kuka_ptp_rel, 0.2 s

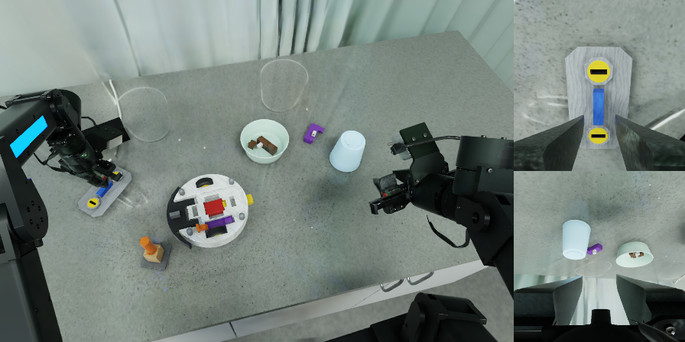R joints -23 45 29 -31 -20 -21, 246 -291 208, 69 8 -72, -12 99 0, 39. L joints 0 143 115 -59 1 42, 479 259 52, 0 0 -100, 67 74 0, 31. Camera 28 15 713, 50 -15 -85, -26 -96 1

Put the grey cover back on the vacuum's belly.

R: PTP_REL {A1 0.04, A2 -0.30, A3 -0.23, A4 0.31, A5 0.31, A6 0.31}
R: GRIP(39.9)
L: PTP_REL {A1 0.01, A2 0.14, A3 0.16, A4 -0.07, A5 0.00, A6 0.01}
L: GRIP(30.0)
